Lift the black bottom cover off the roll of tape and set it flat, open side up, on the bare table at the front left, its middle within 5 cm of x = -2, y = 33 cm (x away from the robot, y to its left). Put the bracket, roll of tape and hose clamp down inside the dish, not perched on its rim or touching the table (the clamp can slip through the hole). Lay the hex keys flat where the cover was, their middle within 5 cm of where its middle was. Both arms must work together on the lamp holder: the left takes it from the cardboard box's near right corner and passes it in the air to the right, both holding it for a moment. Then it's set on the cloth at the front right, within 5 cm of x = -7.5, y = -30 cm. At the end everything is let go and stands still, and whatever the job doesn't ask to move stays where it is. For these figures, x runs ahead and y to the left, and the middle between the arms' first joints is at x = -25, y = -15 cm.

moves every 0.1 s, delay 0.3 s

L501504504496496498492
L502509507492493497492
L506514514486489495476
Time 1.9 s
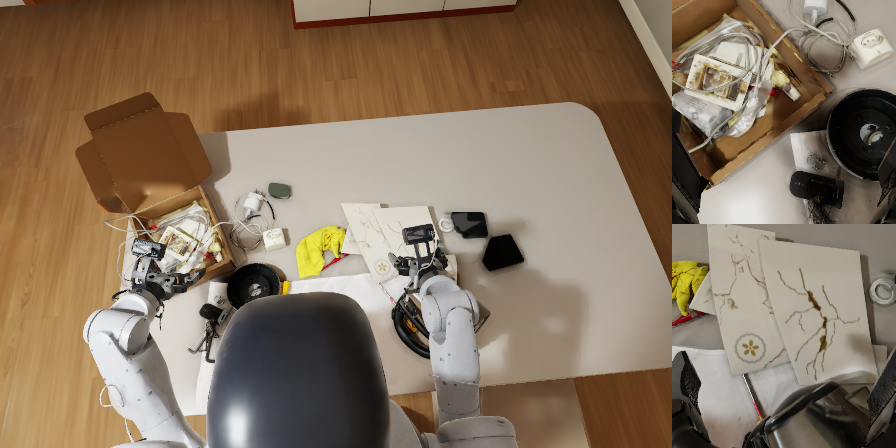C566 R548753350483559579598502520122e564747228 L404749341519560578598498478121e423743227

L507519519481484493481e495496535
L511519524479483492468e492493543
L509521523477483493478
L509520524478482492467
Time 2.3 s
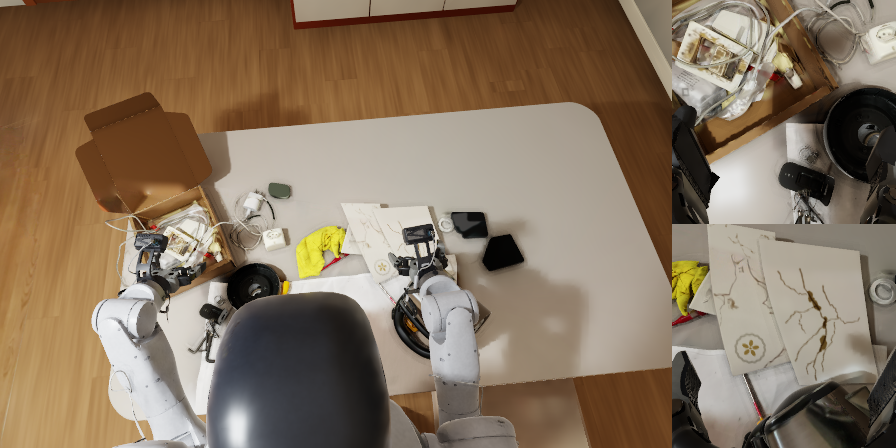C566 R548753350483559579598502520122e564747228 L404755344512572569599489495102e423742234

L507521523478482493478
L501526520475482495469e442453548
L501526521475482495479e473453557
L498529518483487497479
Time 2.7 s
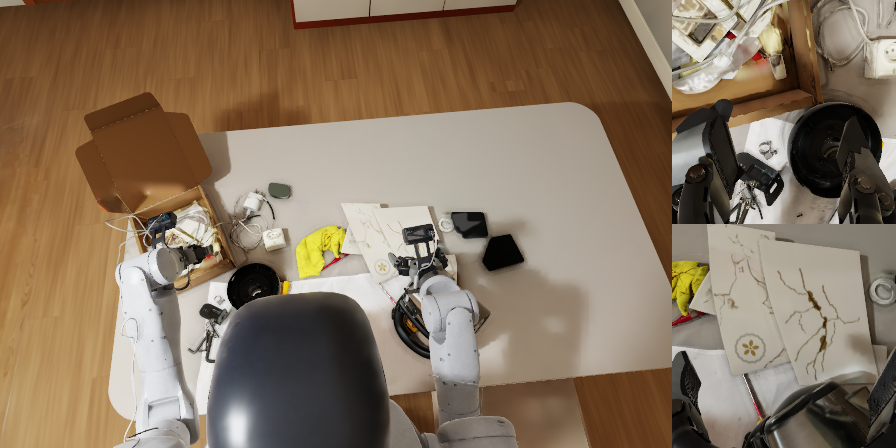C566 R548753350483559579598502520122e564747228 L409764353509589545593477528062e412736251

L500533513489492498489
L503529505494496498494
L502519502e501497504
L500508501e495497500
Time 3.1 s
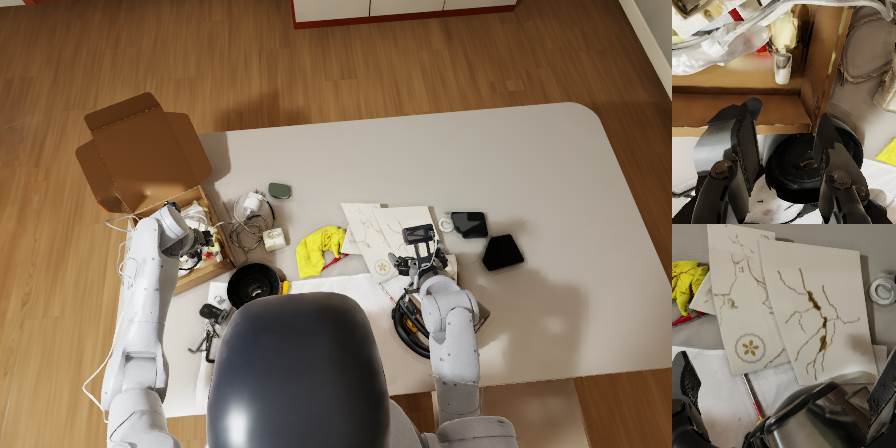C566 R548753350483559579598502520122e564747228 L409776360509598519582482554031e400721267

L497503499
L498499501
L499499501
hold
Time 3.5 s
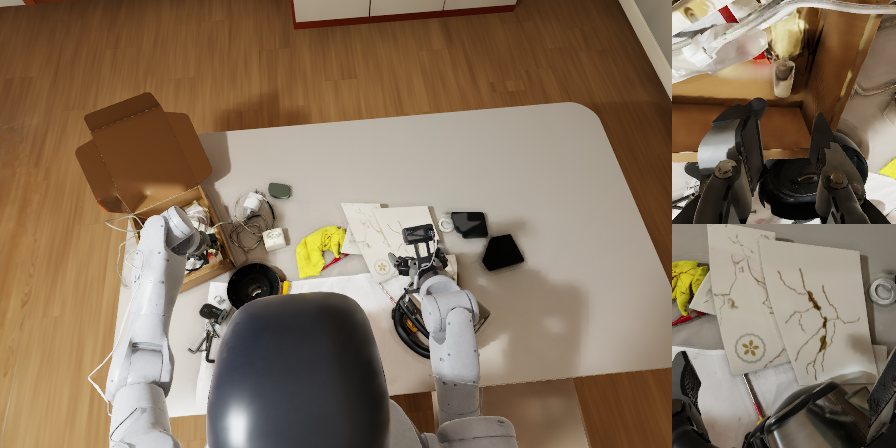C566 R548753350483559579598502520122e564747228 L410784361510598516581483556028e402720270

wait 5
L500503501500506500500
L501506503500513500500
L502514503500516500500
L504521504500517500500
L504526501499510500500
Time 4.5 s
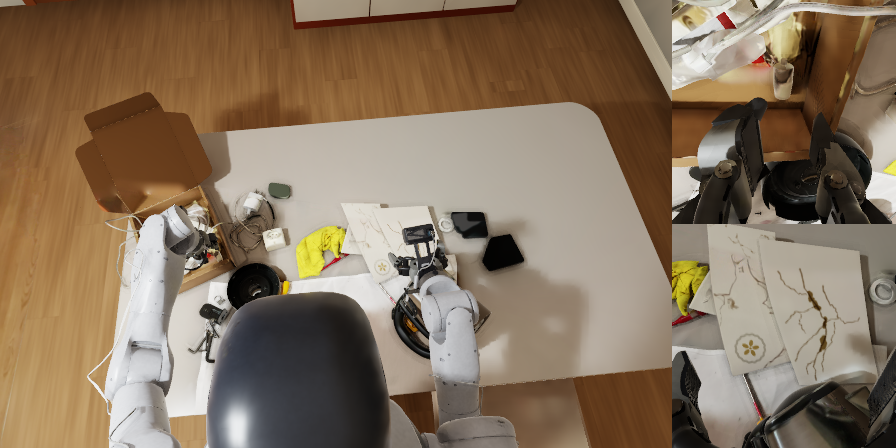C566 R548753350483559579598502520122e564747228 L409784362511598515586483548028e402719272

L502527500e506496507
L502522499e504497505
L500516498
L502512499
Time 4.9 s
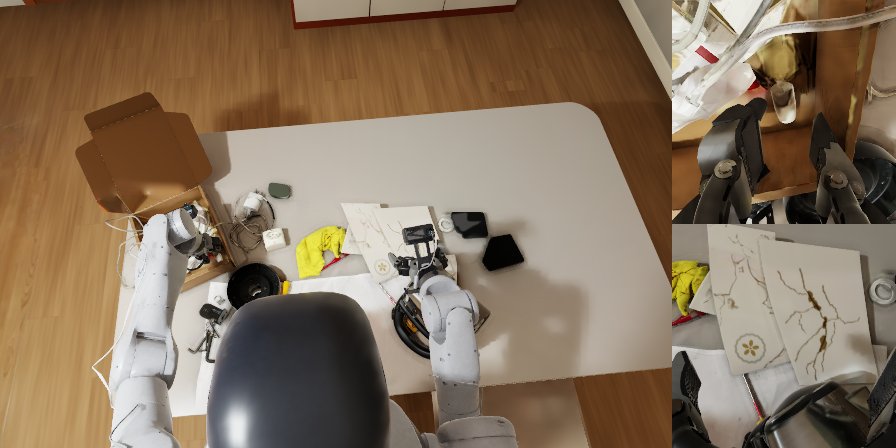C566 R548753350483559579598502520122e564747228 L411794363514598514592482535028e405718275

L503513499
L503508499500500500472
L503503500500500500472
L502501500500501499484
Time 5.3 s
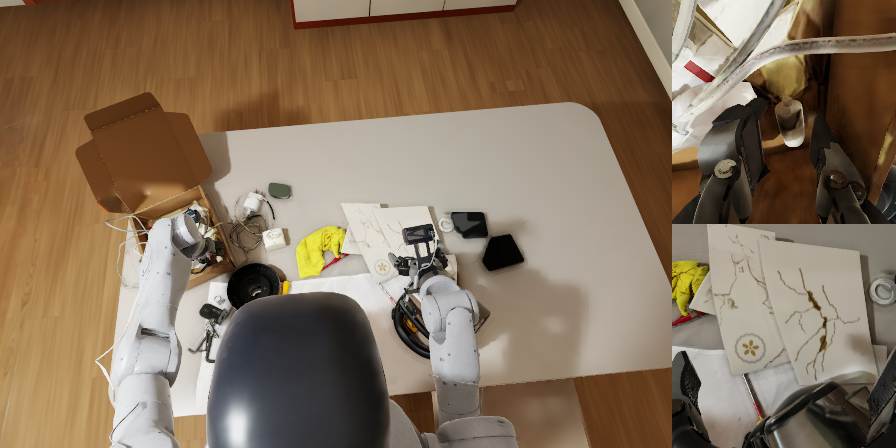C566 R548753350483559579598502520122e564747228 L410800363513598514592483535028e406717276

L502502498499501499484
L502501499500500500484
L502501499
L501501499
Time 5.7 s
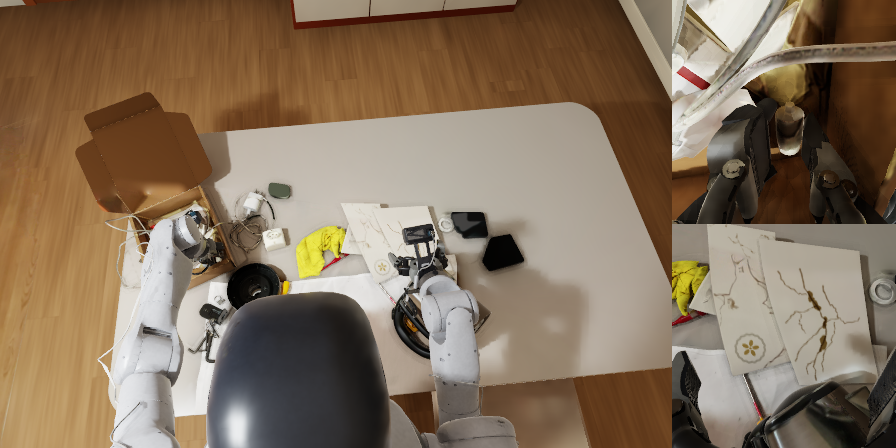C566 R548753350483559579598502520122e564747228 L410800363513598514592483535017e407717276

hold
hold
hold
L502492499
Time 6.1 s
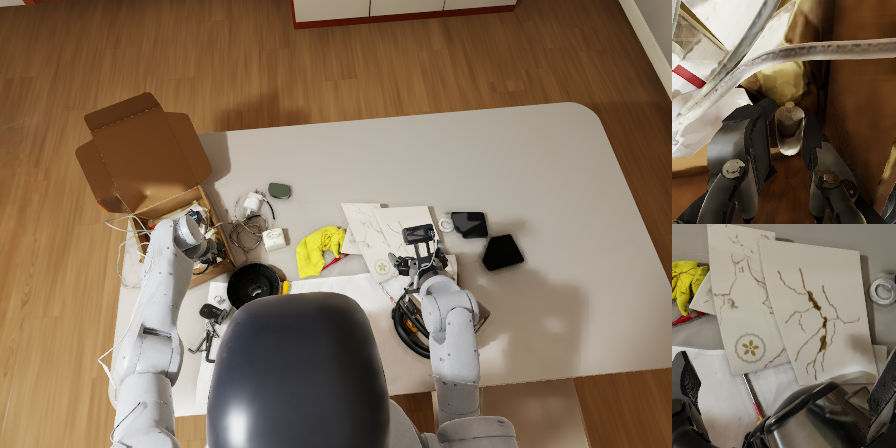C566 R548753350483559579598502520122e564747228 L411800363513598514592483535017e406717276

L504483498
R492500500501496499500 L501467499
R484500499503492499500 L499455500
R470501498505485498489 L504447501502502499490
R461503496505481496489 L510444499503504497490
R451503495507476495482 L530458494508510491490e478498485
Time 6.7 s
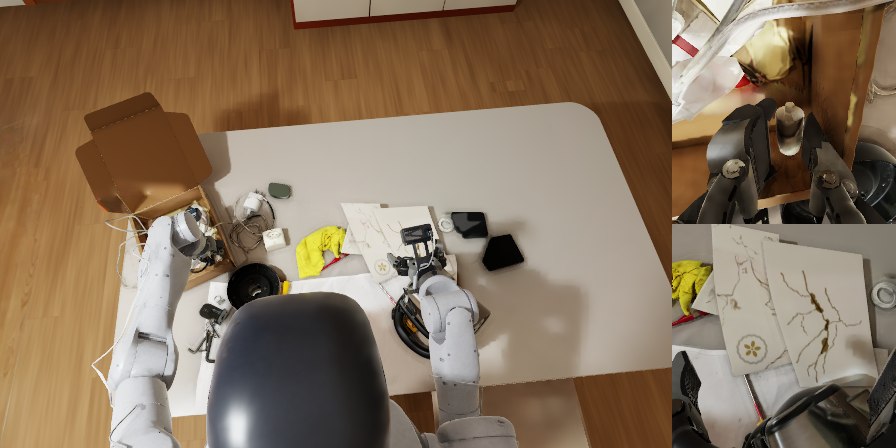C566 R545753350479557579597501525122e565747228 L412788361513598513592483535017e402717273

R443502495509472495488 L547474489511516486490e481506478
R441503495509471495483 L554488481511519486490
R441502496509471495488 L556488482511518485490
R442502496509471495482 L556488483511518484490
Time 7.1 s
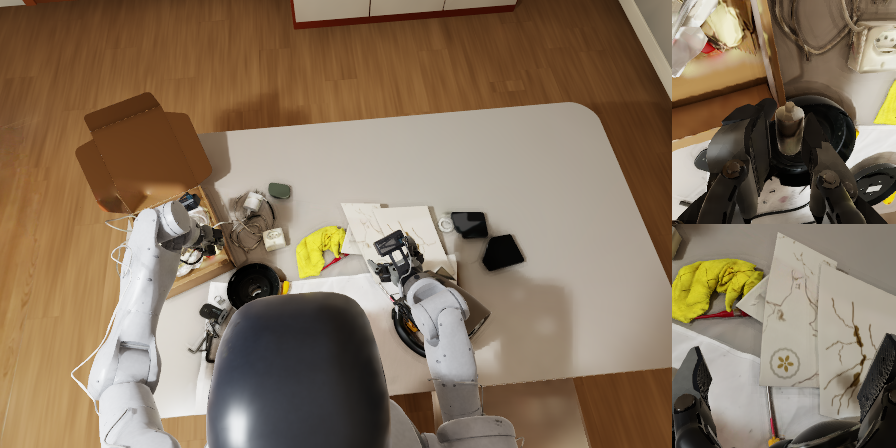C566 R525753348456550574583491556102e570746230 L424770360528594520593468519017e396718268

R442501497509471495488 L558487484512518484490e500510486
R444501497509473495483 L555488484511516485490e500507489
R446500498509474495489 L549490483509516487490
R455500498508478496488 L539493487507513489490
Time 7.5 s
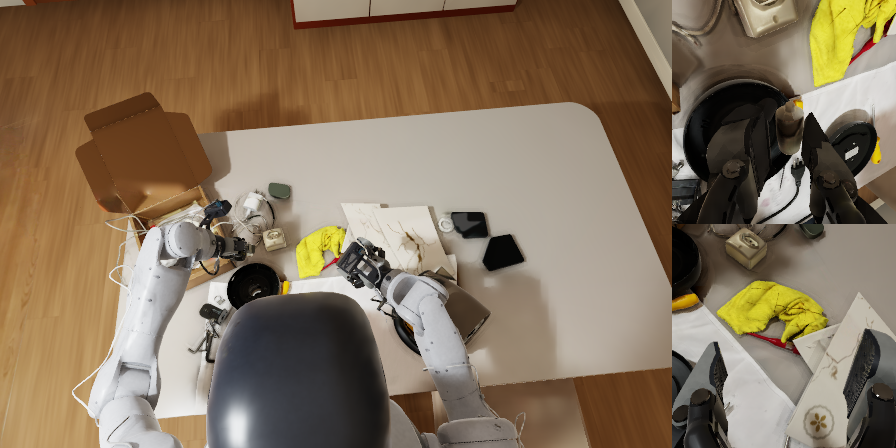C566 R503754346433545559556479580084e573745238 L445765354551583524586450491017e395722262

R464499500507482497493e508487539 L533494490506510491490
R476500500504488498494e513486532 L522496493504506494490
R488502501503493497500 L514498495502504496490
R495501501501497498500 L507499498e496497501
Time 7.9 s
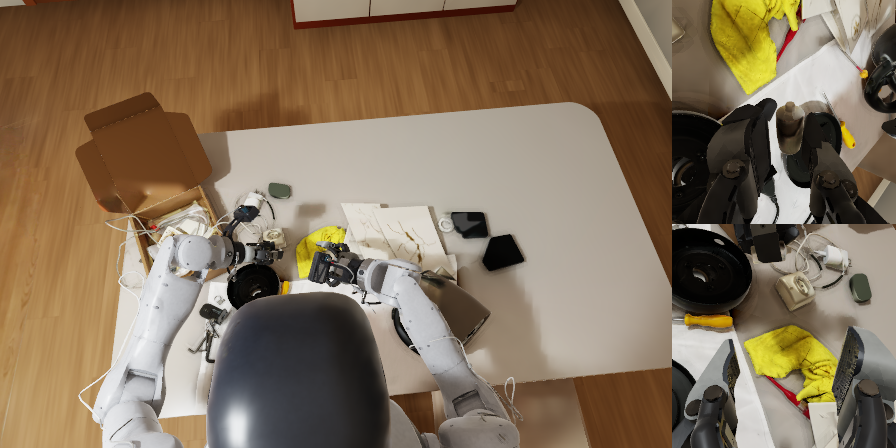C566 R483754344418543538524466591068e573743252 L464761349569569522572439467017e397725259

R498500500e503497505 L503500499e495496501
Re504498503
hold
hold
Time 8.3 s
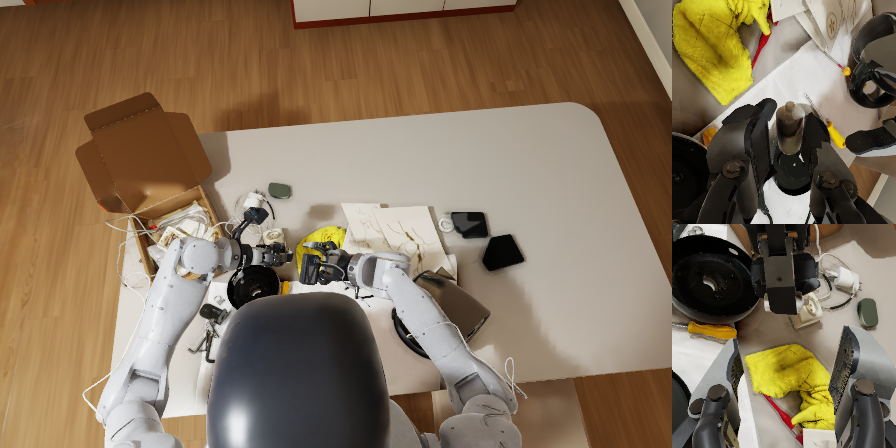C566 R477754344416544531515463592064e576740260 L469760347574564520566436461017e398726259

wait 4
R493504503
R486507506
R481508506500500500495
R481508506500500501495e494496514
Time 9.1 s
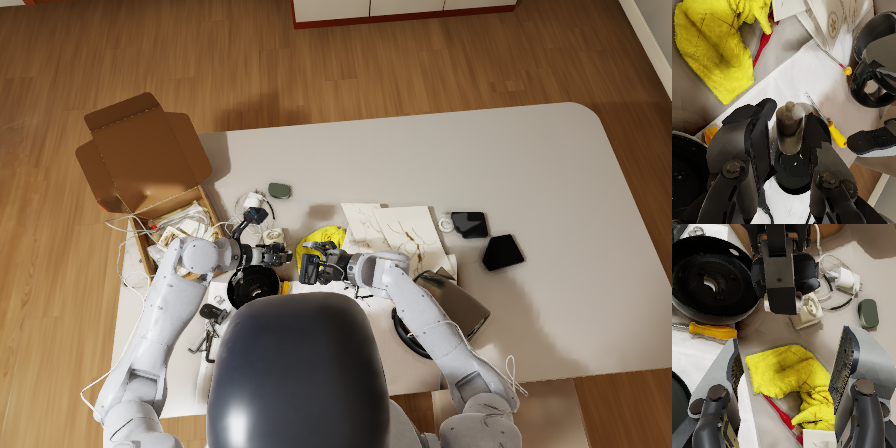C566 R477754344416545531515463592064e576739261 L469760348574565520567436461017e397725259

R483507505e498494514
R488507504
R491505504
R490503503
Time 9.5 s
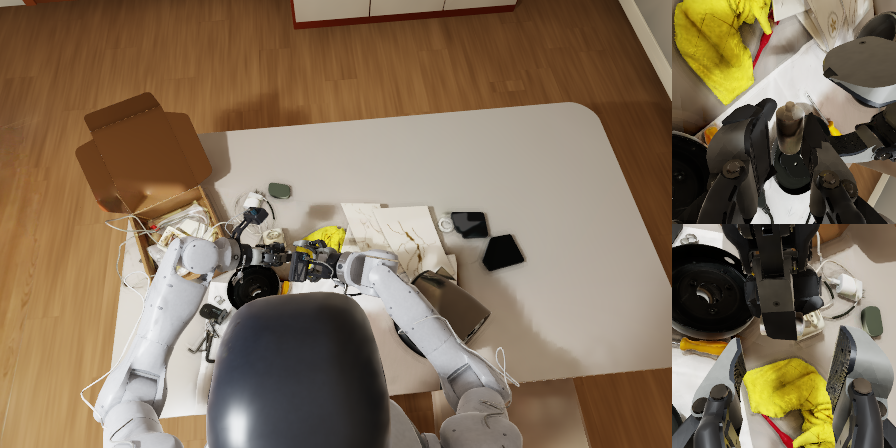C566 R471757347416544532515463592060e572739264 L469760348574565520567436461017e397725259

R493502502500500500460
R496500500500500500460
R499499500501500500460
R499499500501500500464
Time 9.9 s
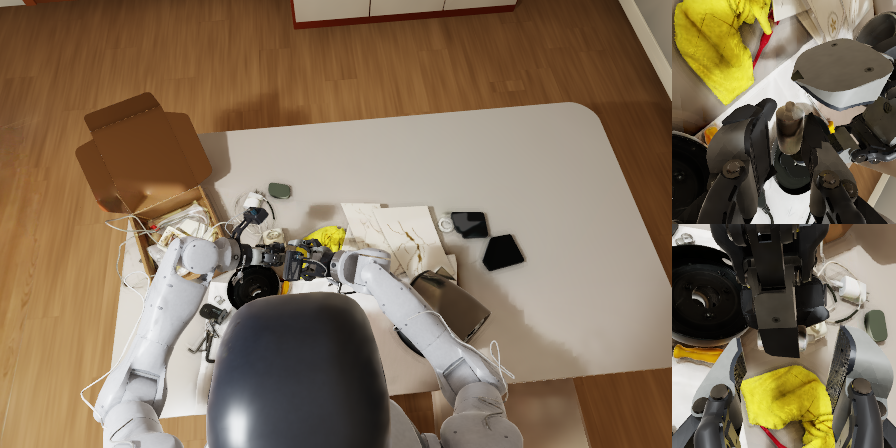C566 R467760348416544532515463592048e571738267 L469760348574565520567436461017e397725259

R499499500500500500464
R499499500500500500464
hold
hold
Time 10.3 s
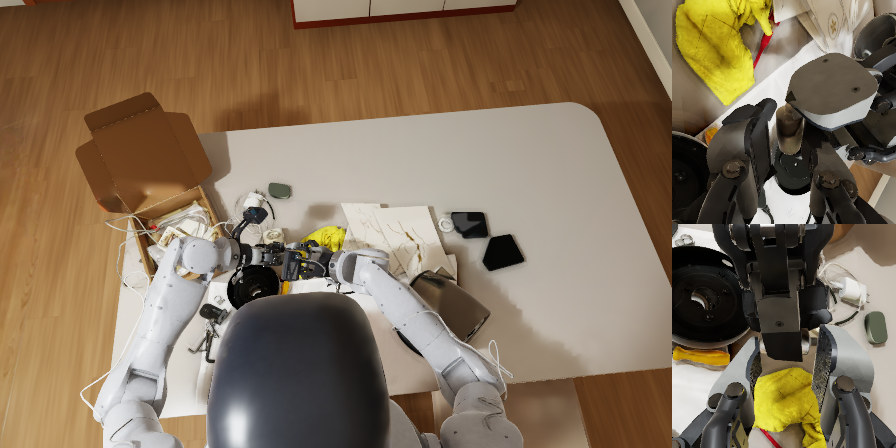C566 R467760348416544532515463592037e570738267 L469760348574564521567436461017e397725259

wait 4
L500500500500500500518
L500500500500500500518
L500500500500500500515
hold
hold
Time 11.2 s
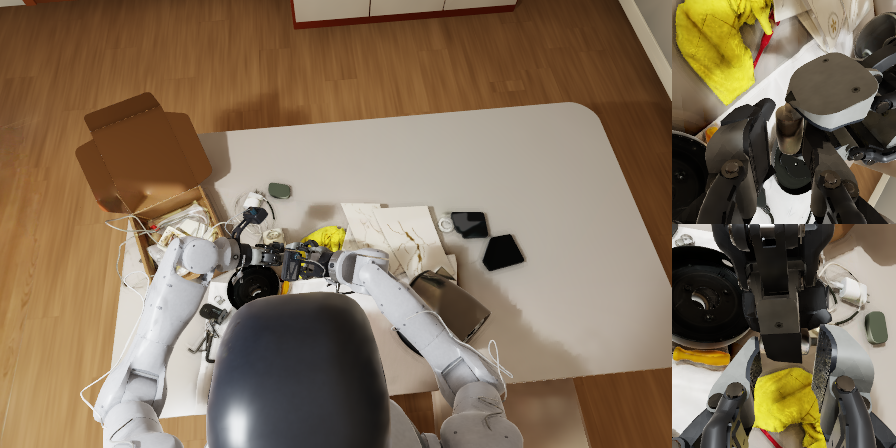C566 R466759348416544532515463592037e570738267 L469760348574565520567436461030e397725259

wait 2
R509496497 L493494498
R518492494 L486488496
R526496485497503497490 L475491496499497503500
R530502477494506493490 L470497495499496507500
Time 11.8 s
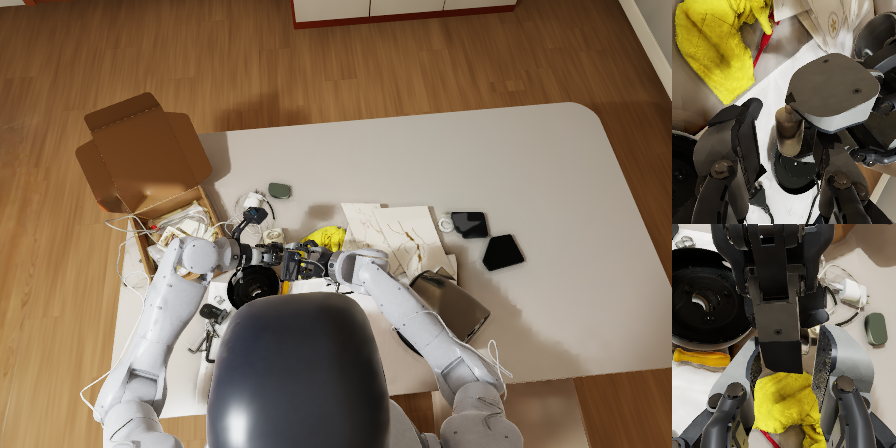C566 R467759348416544531515463592037e571738266 L469759347574564520566436461033e397725259

R533509465489510490490e523501474 L470505493498495509500
R535514458485513487490e521501472 L471509493498495510500e479488491
R537519451483514485490 L472514492498495511500e480487492
R537518449483515485490 L472515493498495512500
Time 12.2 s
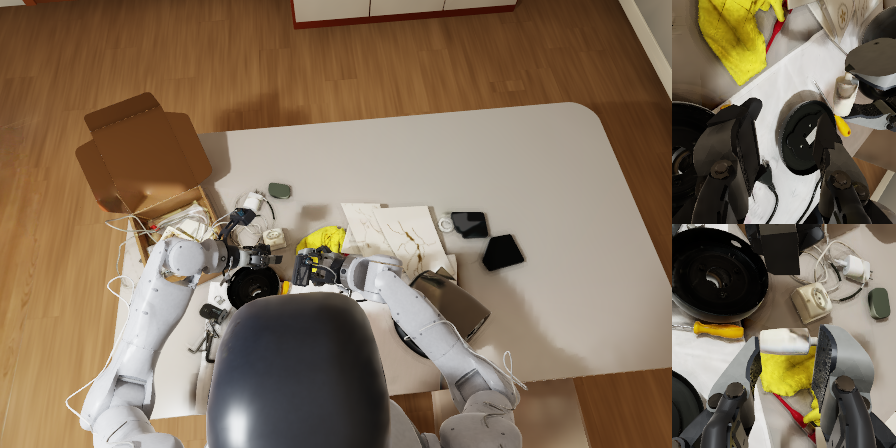C566 R477758342421552534519468593037e577738260 L460757345569569522571440465034e392723256

R536519448483515484490 L474515494497494511500
R536519448482515484490 L474516493497494511500
R535518447482515485490 L475517492497495512500
R535518447482515485490e531480512 L475517492497495512500
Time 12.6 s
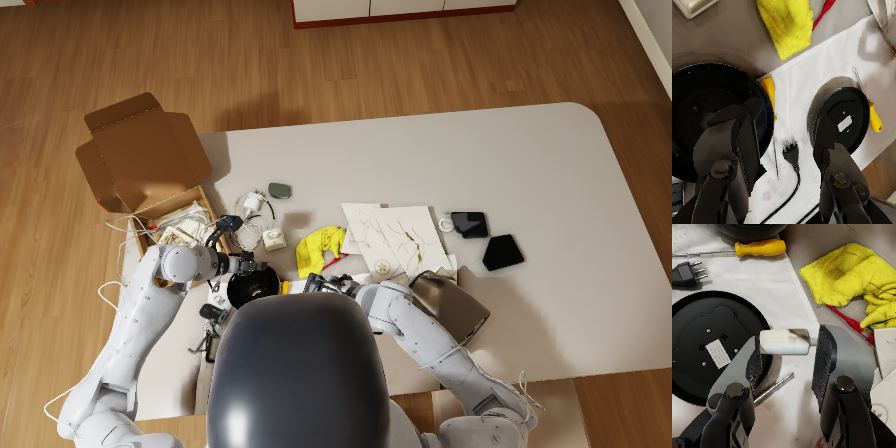C566 R496766321448578534537485592037e585739250 L448763342554581524584452474034e385719252

R535519447482515484490e554450550 L475517492497495511500e489489496
R544520453484513481490 L474517492497494511500e489489497
R546519459485512481490 L473516494498494512500
R541519460486512483490e517454541 L475515495498495512500
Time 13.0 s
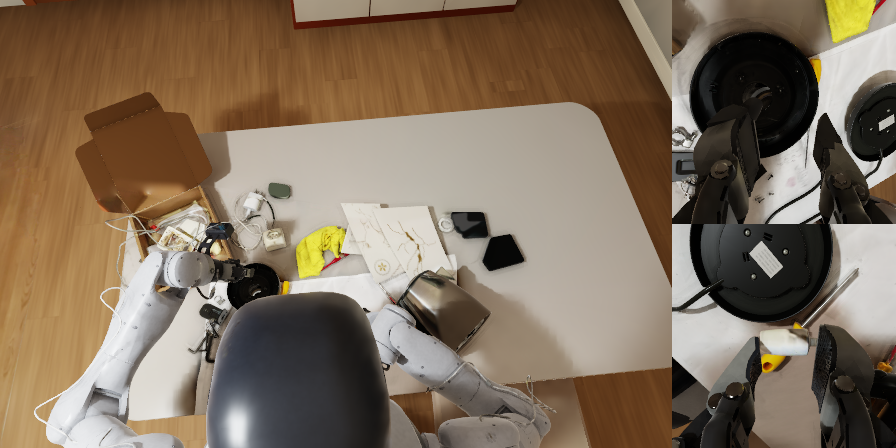C566 R509774299472594519558501582037e592732253 L438771339538589524592465483034e382717250

R531524471491508488490 L476515494498495511500
R523531480495504492490 L476514494498495510500
R515537484496503496490 L482510495498496508500
R510539485497501498490e501504494 L488507496498497505500
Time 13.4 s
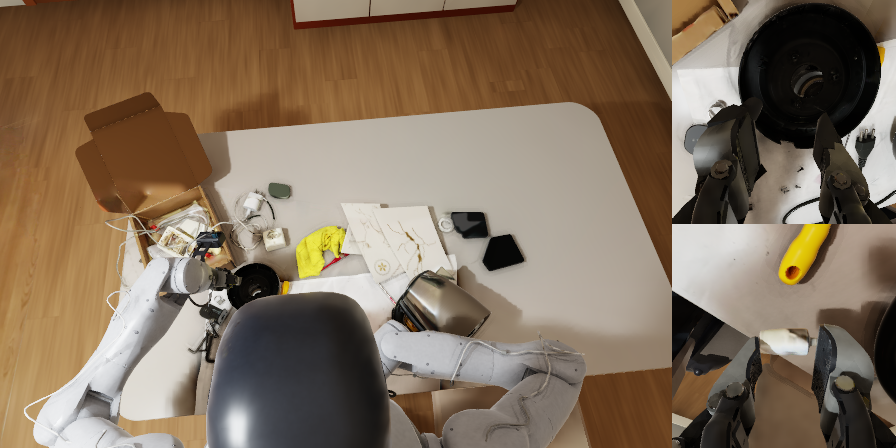C566 R524782284495600503571501571037e603716268 L428777336521595523598480492034e379714249

R507530489e500501498 L493503499e495492503
R506521492 L496500501e495491504
R502514497 L496499502
R501512496 L498499502
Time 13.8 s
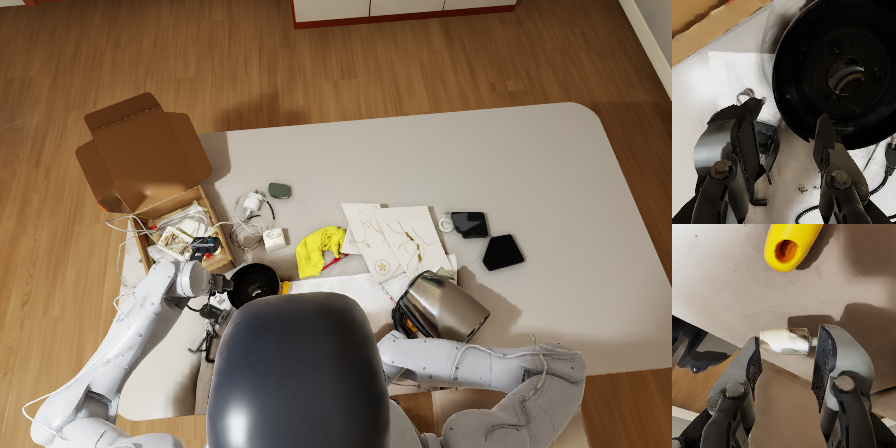C566 R528796279499600500573501569037e603716267 L423781334513597521599487497034e378713249

R500507497500500500519 L498499501
R500503497500500500519 L498499502
R500501497499500500517 L498499501
R500501497
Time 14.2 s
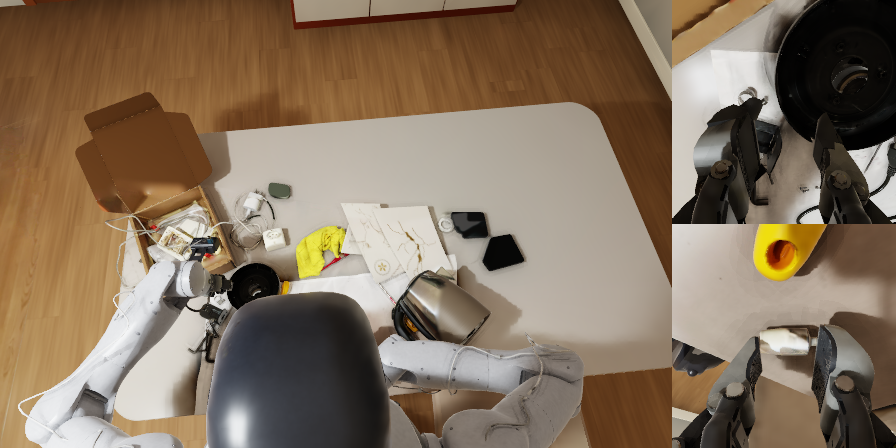C566 R529800279499600501573500568038e603717267 L423781334513597521599488497034e377712250

R500501497
hold
hold
hold
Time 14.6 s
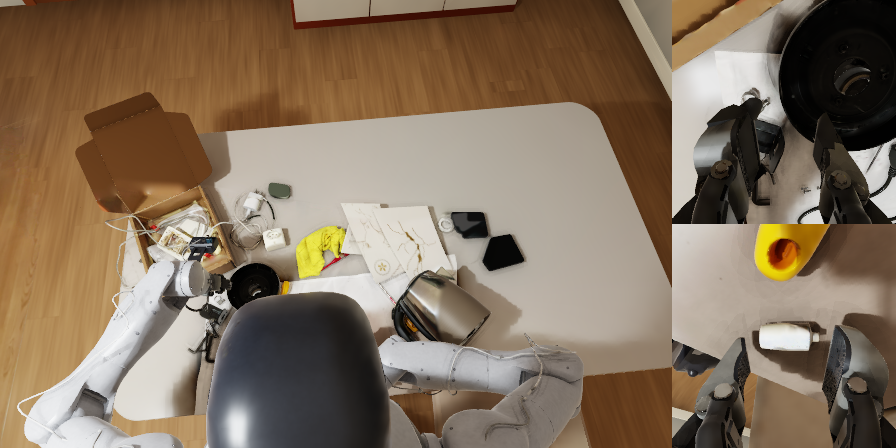C566 R529800279499600500573501568055e603717266 L422781334512597521599488497034e377711250

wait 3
R500490500 L500509503497501500500
R500479500 L500519505494501500500
R499468508 L502528506492501500500
R498461515502501501500 L502532506492501500500
R494461534504502502510 L501528503495501500500
R492463549505503502510e497481524 L501522501
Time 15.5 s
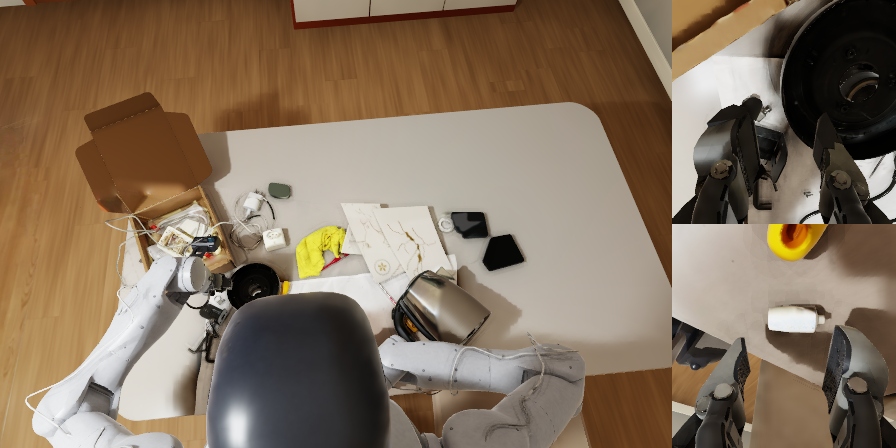C566 R529794277499600498573502569055e604715268 L422787336513598514599488497034e380713254

R489465559505504503515e493480528 L501516500
R489466561506504503510 L502513498e502500504
R491470553505504502512 L501508498499500500466e500497503
R492474543504504502507 L499502500499500501466
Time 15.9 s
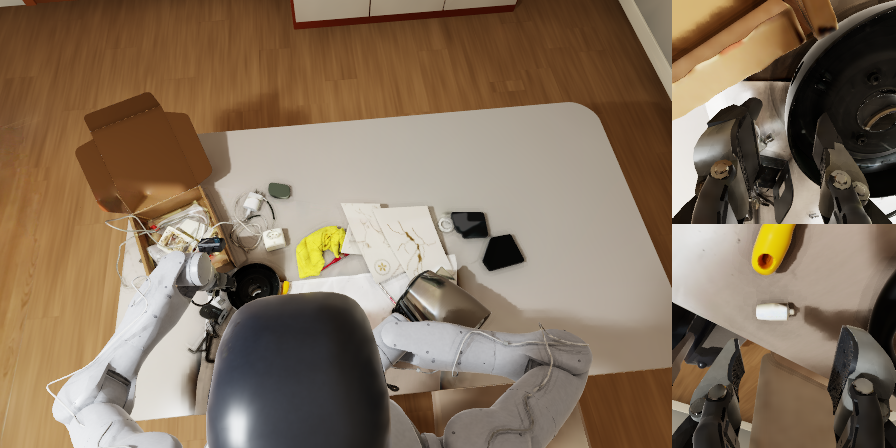C566 R526781289497600501575502567065e603710273 L422796337513599511599487497034e385716257

R494482530503502502506e495483516 L498500501500500501479
R496488520e497481513 L500500500
R500494511
R500497505
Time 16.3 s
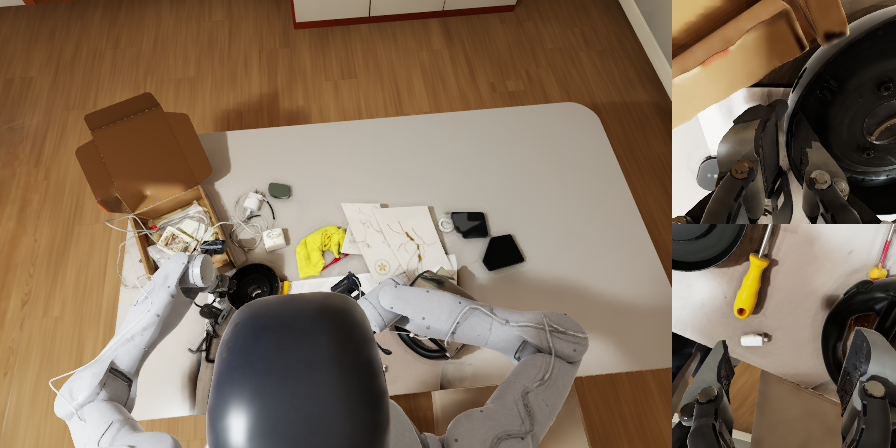C566 R522770309493600505578502563078e600705281 L422798337513599510599487497003e385716258

hold
hold
L500489500
L500477500
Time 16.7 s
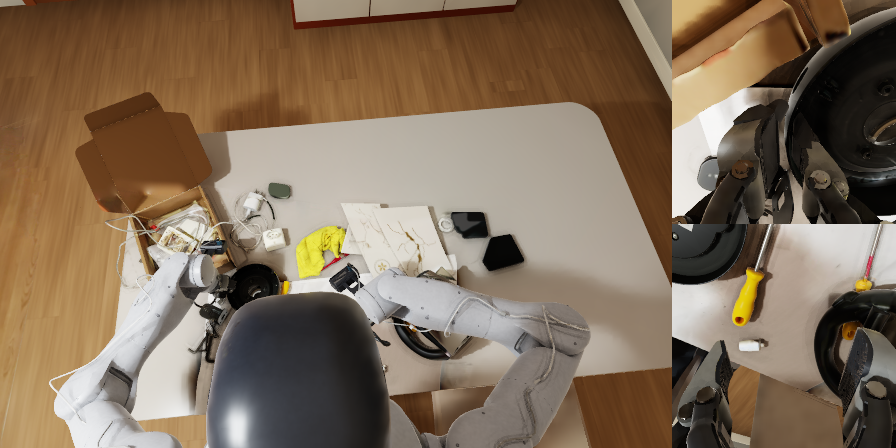C566 R522768311493600506578501563080e599701284 L422798337513599510599488497003e385715258

L500464502
Re501485506 L500457503
Re501482508 L500465503
R503499503 L499476503e490485503
L499490500e493489502
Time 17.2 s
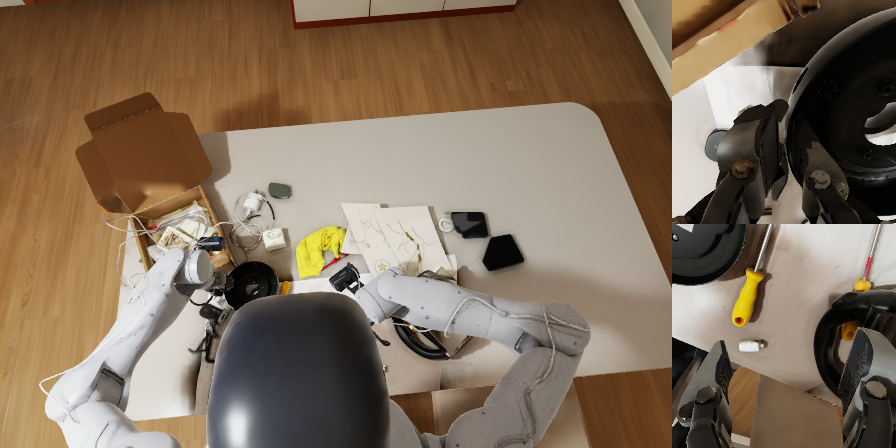C566 R521768311493600506578502563080e599701284 L422788336512599509599488497003e382712258

L498496502
hold
hold
hold
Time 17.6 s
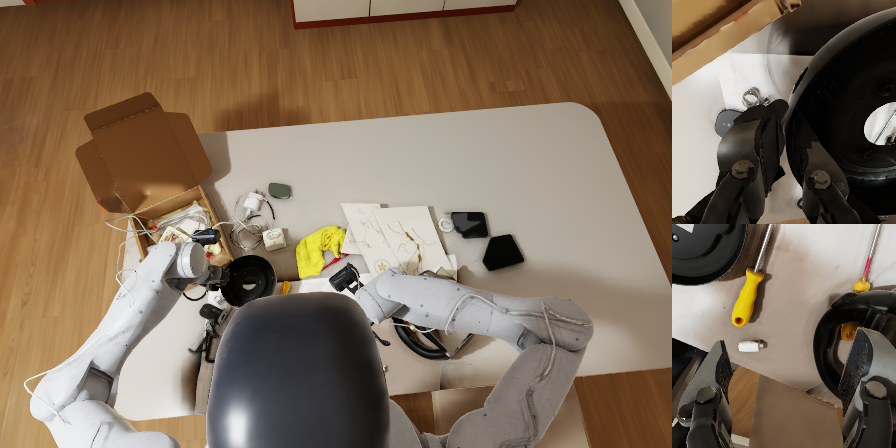C566 R522768311493600507578501563080e600697285 L422780337512599509599488497003e379708259

hold
hold
hold
L492501493
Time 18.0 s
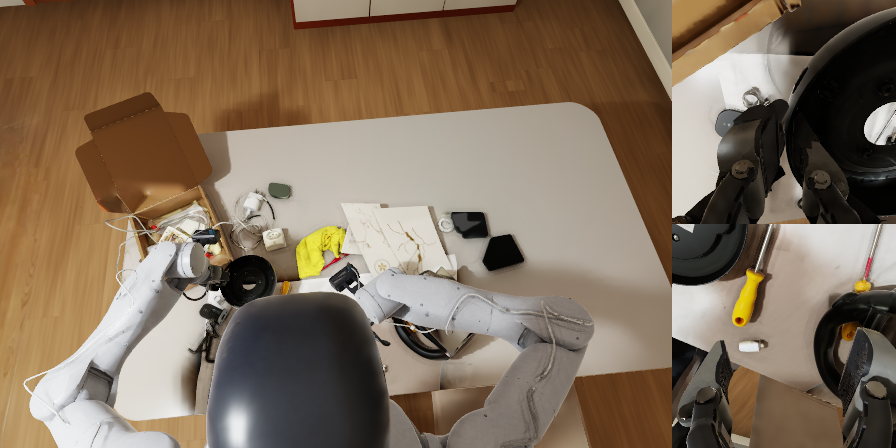C566 R522768311493600507578501563080e600697286 L422780337512599510599488497003e379708259

L483502487
L467504475501499501498
L458505467502498501498
L450506460502498502498
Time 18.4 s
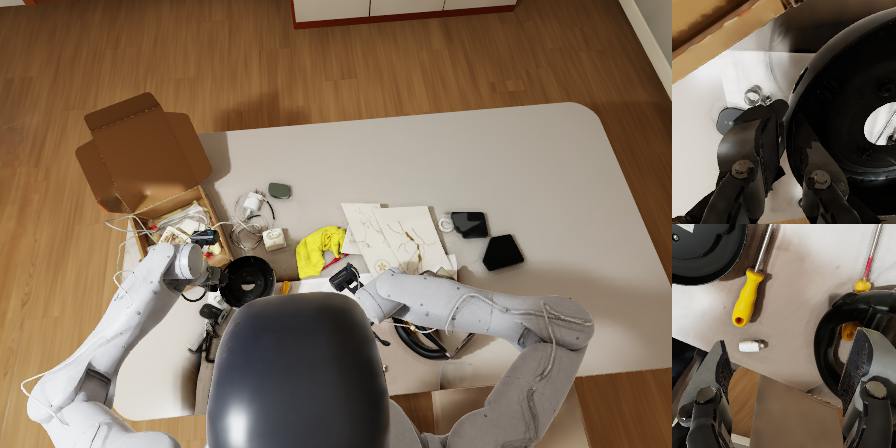C566 R522768311493600507578501563080e600697286 L419780334513599510599488497003e376706255

L448506458501499502498
L446506457501499503498
L445506457501498503498
L446506455501498502498
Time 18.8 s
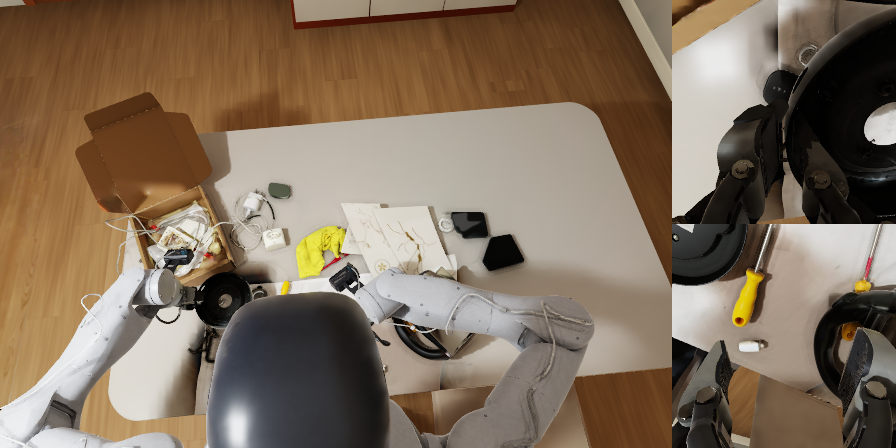C566 R522768311493600507578501563080e600697286 L401782320511598514599489499003e367696240

L446506455501498503498
L445506454500498503498
L446507453499499502498
L445508454500498503498
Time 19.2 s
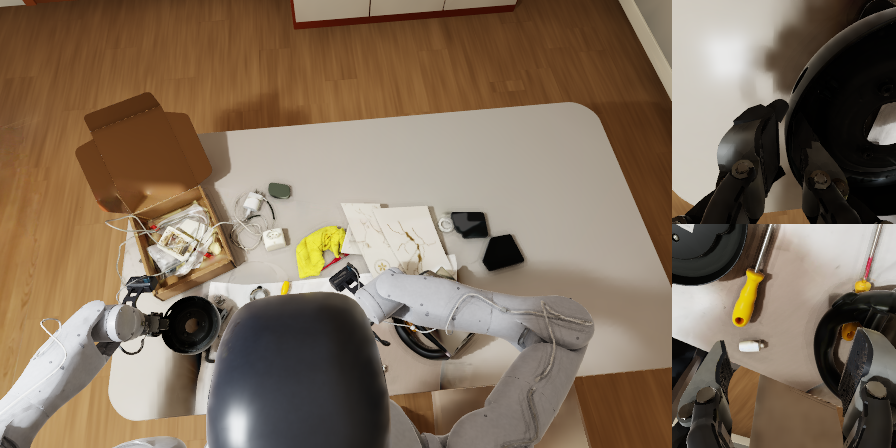C566 R522768311493600507578501563080e600697286 L380783304508598519600492501003e361678228

L446508456500498503498
L462519466
L477529479499499502498
L495528490
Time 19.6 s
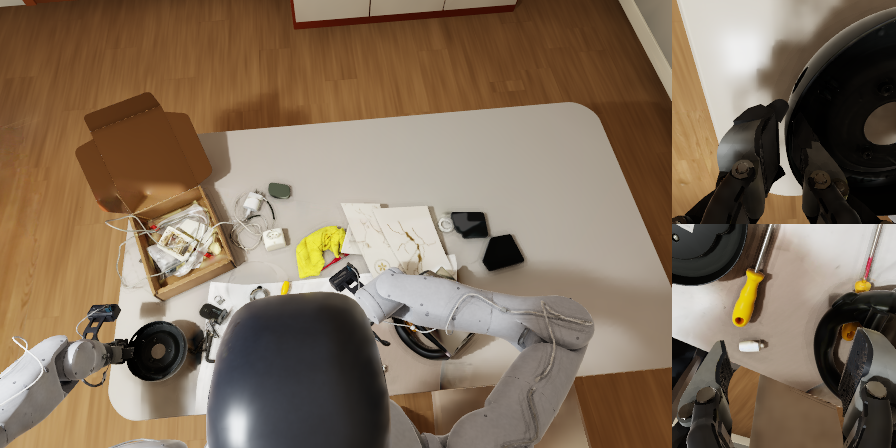C566 R522768311493600507578501563080e600697286 L362786290506598521600493503003e361664225

L500521495
L501514499
L501512499
L501507499500500500530
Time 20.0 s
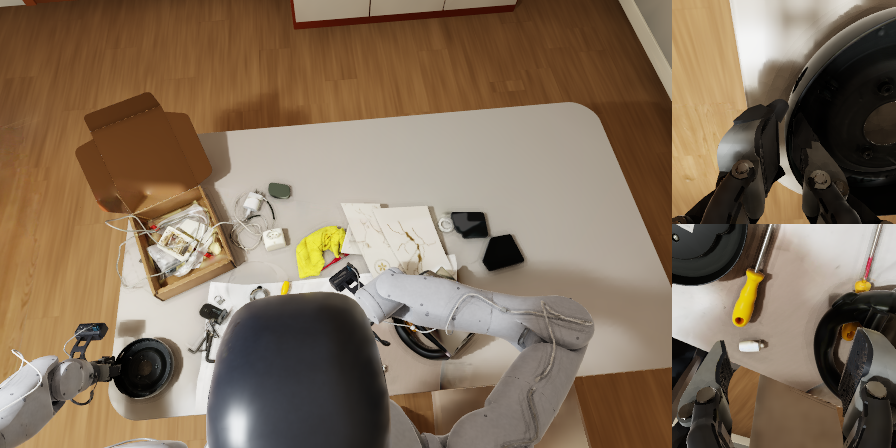C566 R522768311493600507578501563080e600697286 L353796282503598520600496504003e361667225

L501503499500500499530
L500501499500500500522
L501501499500500500505
L502501499
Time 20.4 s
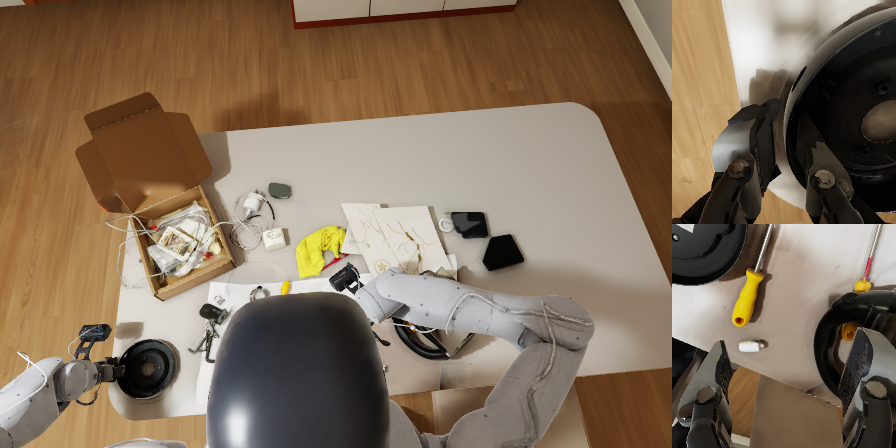C566 R522768311493600507578501563080e600697286 L354798282504598520600495504027e361671225

L501501498
hold
hold
hold
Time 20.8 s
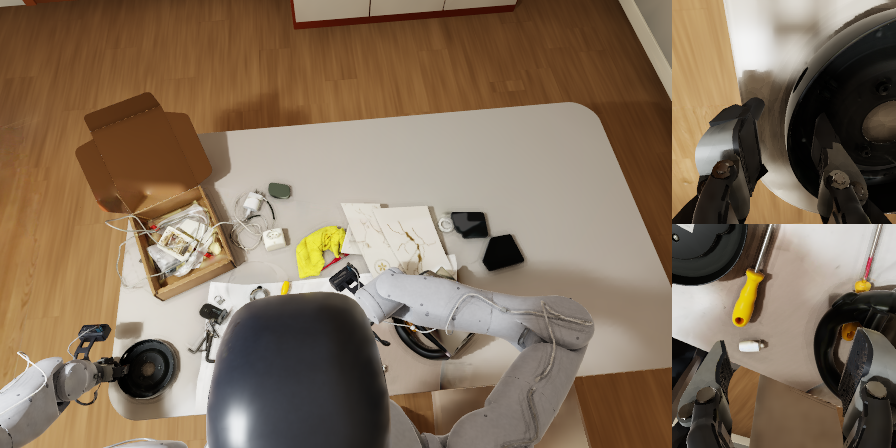C566 R522768311493600507578501563080e600697286 L353798282504598520600495504031e361670225

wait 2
L501489500
L501478500
L512468508500501501505
L526465516500502501505
L545476527501503500510
L555488533502504501507
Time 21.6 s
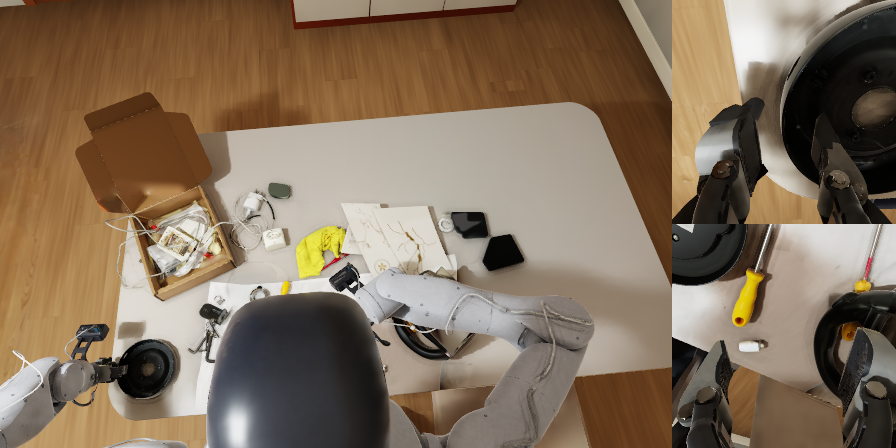C566 R522768311493600507578501563080e600697286 L356792282503598519600496504033e361666225

L564494535503505500511
L563494536503505500508
L562494536502505500512
L563493537502504499508
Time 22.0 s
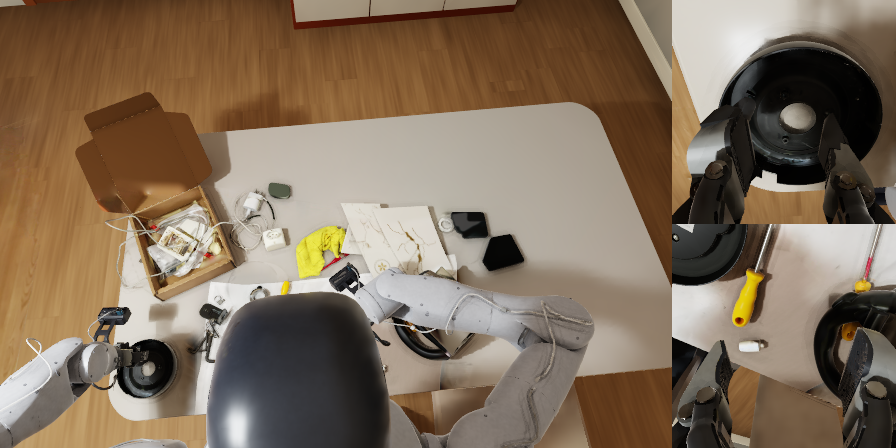C566 R522768311493600507578501563080e600697286 L375786293502598520600498499044e361668226

L564493537503504499511
L563493536503504500508
L564494535502504499512e524559528
L564496535502504499508e529554534
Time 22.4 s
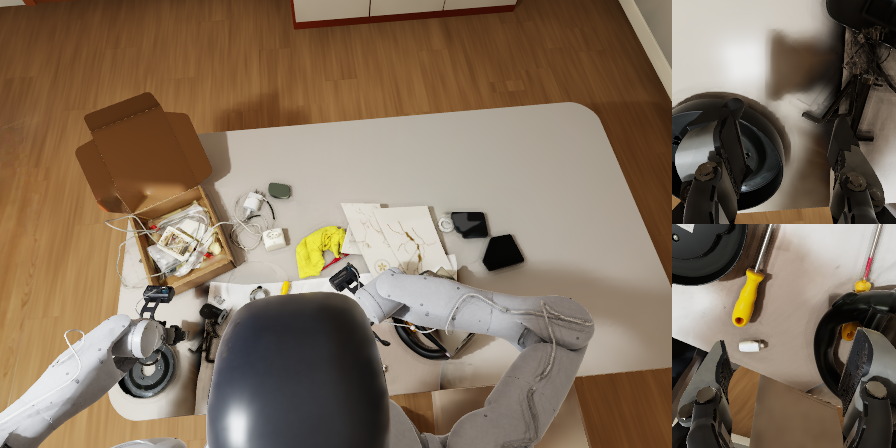C566 R522768311493600507578501563080e600697286 L396785305502598520600500494057e362684230

L562498536502501499505
L562500534
L554502530
L546502525
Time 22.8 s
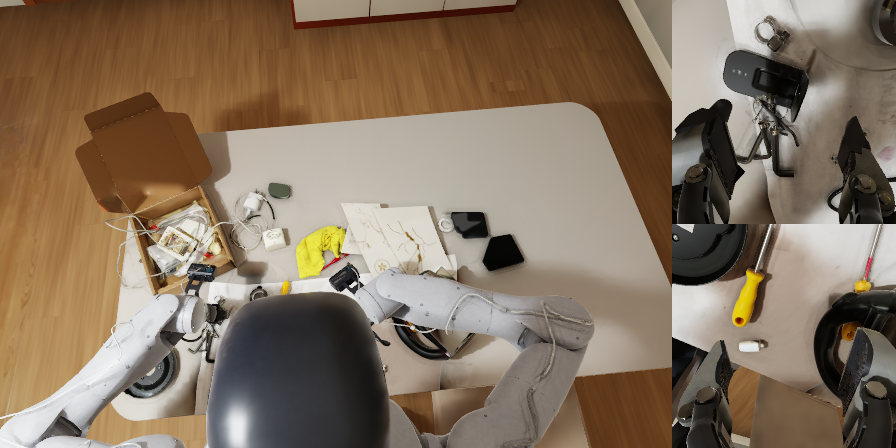C566 R522768311493600507578501563080e600697286 L424784320502597523599501489069e373707243

L530502517
L520500511
L507500506
L502499503
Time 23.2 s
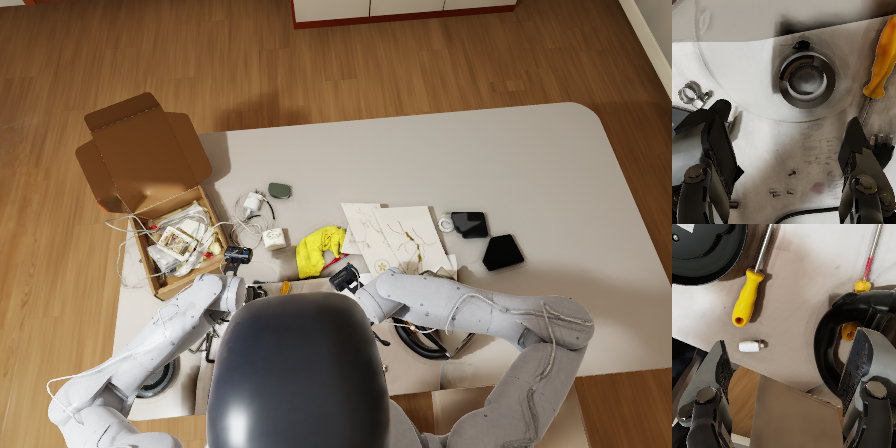C566 R522768311493600507578501563080e600697286 L442785330503597523599500488070e384716256

hold
hold
hold
hold
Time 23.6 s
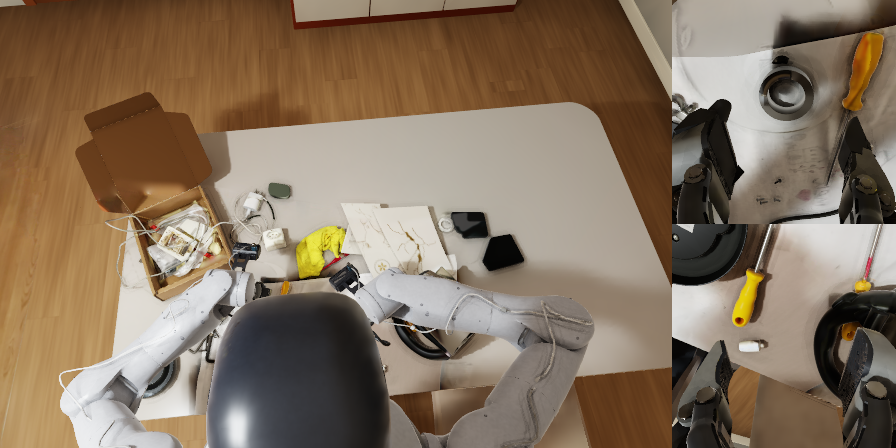C566 R522768311493600507578501563080e600697286 L444785331503597523599500489070e388717260

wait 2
L499508500496501501500
L499516500491501501500
L499524500489500501500
L499528501490500502500
L500526500494500501500e510499512
L500521500e504498507
L498515501
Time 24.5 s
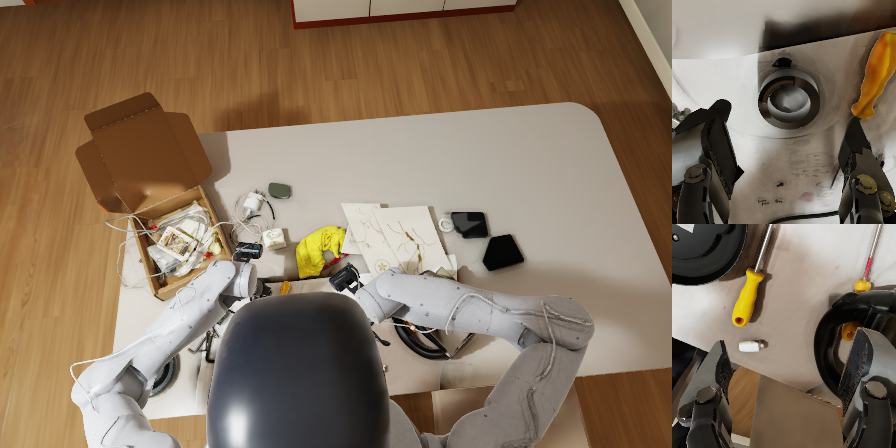C566 R522768311493600507578501563080e600697286 L443794331501600510599500488070e391718263

L499512500
L501507499500500500460
L500504498499500500460
L501501499500500500460
